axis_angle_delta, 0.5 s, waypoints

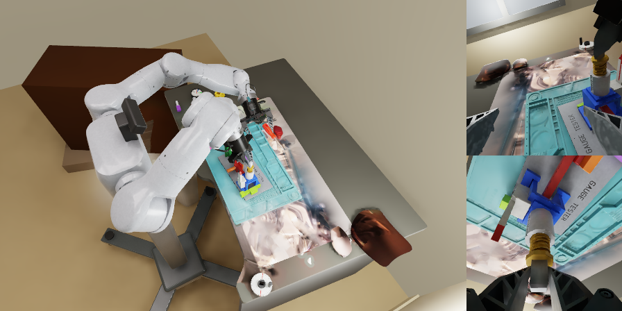R 404 -47 170, 27 -41 -87, 85 53 1, 15. L 519 54 175, -4 -93 -38, -96 14 -25, 82. Camera 68 -577 1118, 26 51 -82, 89 -45 0

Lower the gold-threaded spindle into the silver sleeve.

right gripper: 2.7
left position: 0.0 0.0 0.0; gripper: 8.2
